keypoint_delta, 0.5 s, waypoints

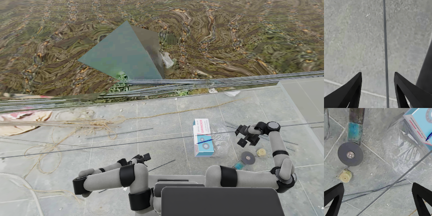R 512 1061 478, -1 100 -1, -73 0 68, 89. L -144 1273 388, 48 85 20, 35 2 -93, 41. Camera 1405, -1 82 57, 100 2 0

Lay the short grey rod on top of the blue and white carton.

R500500500 L437530465501501496495502504
